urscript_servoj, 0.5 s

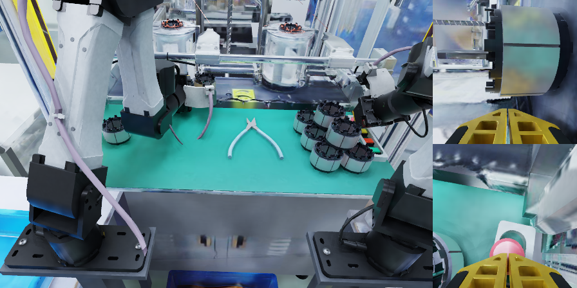R joints -24 89 33 5 -19 -28, 341 -322 14, 68 6 -73, 16 -98 7, 0. L joints -15 126 35 83 -3 85, 455 116 32, 97 -22 -14, -15 -4 -99, 0. Camera -208 29 376, 77 0 -64, 2 -100 2
servoj([-0.4200, 1.5465, 0.5789, 0.0790, -0.3313, -0.4966]) # right
rq_move(255) # right
servoj([-0.2601, 2.2041, 0.6130, 1.4496, -0.0444, 1.4807]) # left
rq_move(255) # left

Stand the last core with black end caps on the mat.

servoj([-0.4156, 1.5517, 0.5820, 0.0638, -0.3226, -0.4948]) # right
servoj([-0.2914, 2.2244, 0.6878, 1.4105, -0.0728, 1.4809]) # left
